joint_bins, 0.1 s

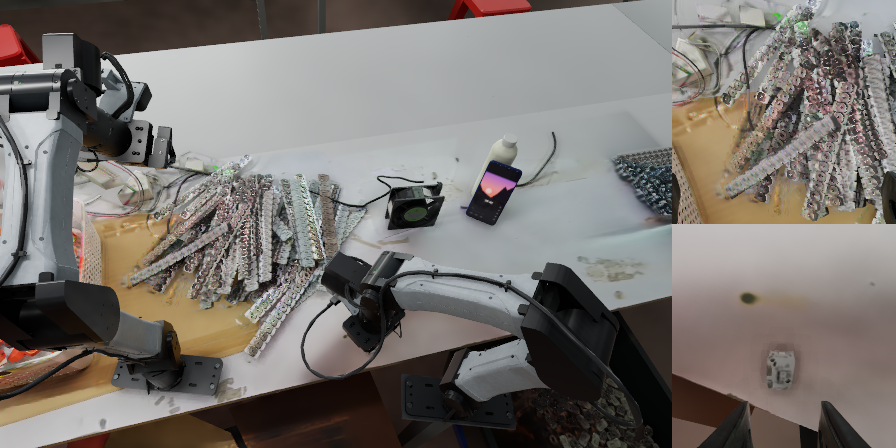R joints 62 77 43 -56 0 14, 95 -103 57, 0 1 -100, 73 -68 -1, 34. L joints 12 77 99 -83 6 11, 280 321 323, 49 0 -87, 0 -100 0, 98. Camera -192 -39 842, 57 3 -82, 8 -100 3

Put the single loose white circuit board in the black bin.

128 128 128 128 128 128 86 128 128 128 128 128 128 255
